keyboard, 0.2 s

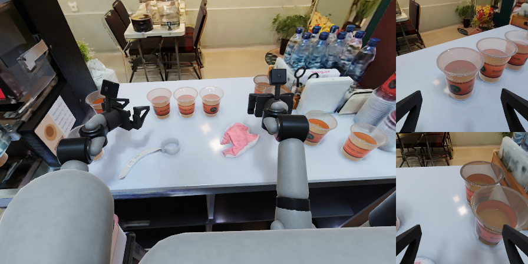R 219 403 545, 2 34 94, 100 -1 -1, 88. L -210 397 512, 46 21 86, 88 -1 -47, 85. Base. Camera 530, -1 72 70, 100 2 0

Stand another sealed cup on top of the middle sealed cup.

R> d13 f5 s2 k1 e2 L> a2 r8 s6 i1 e1 l1 z5
